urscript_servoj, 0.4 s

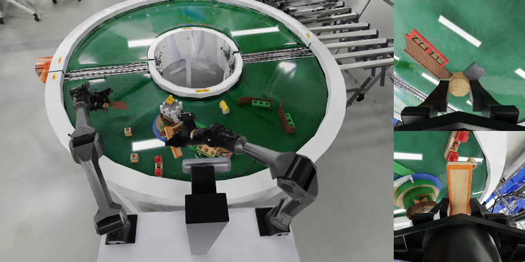R joints 49 96 -76 18 30 17, 270 85 203, 35 63 -69, -48 75 45, 31. L joints 18 140 -130 -12 59 -18, 573 447 88, 48 -4 -87, -55 76 -34, 29. Camera -181 28 920, 57 -4 -82, -5 -100 1
servoj([0.8552, 1.6789, -1.3322, 0.3155, 0.5293, 0.2907]) # right
rq_move(162) # right
servoj([0.3076, 2.4363, -2.2681, -0.2132, 1.0381, -0.3123]) # left
rq_move(169) # left

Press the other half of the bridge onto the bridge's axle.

rq_move(255) # right
servoj([0.3322, 2.2605, -2.1208, -0.3453, 1.1358, -0.3077]) # left
rq_move(255) # left
